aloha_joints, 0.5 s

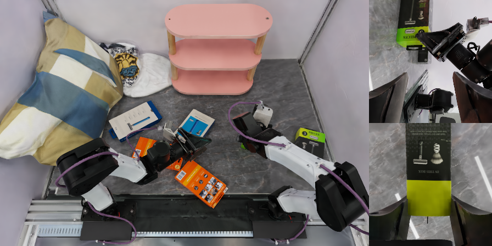R joints 30 70 38 -27 35 43, 265 -238 83, 65 -28 -71, -39 -92 1, 53. L joints -56 93 23 63 -5 -82, 212 -50 138, 62 -77 -14, -2 -19 98, 67. Camera -175 -3 944, 51 3 -86, 0 -100 -3
[-0.977, 1.629, 0.394, 1.092, -0.080, -1.435, 0.79, 0.525, 1.227, 0.660, -0.475, 0.606, 0.754, 0.62]

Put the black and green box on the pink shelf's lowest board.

[-0.977, 1.629, 0.394, 1.092, -0.080, -1.437, 0.79, 0.508, 1.234, 0.641, -0.455, 0.588, 0.734, 0.33]
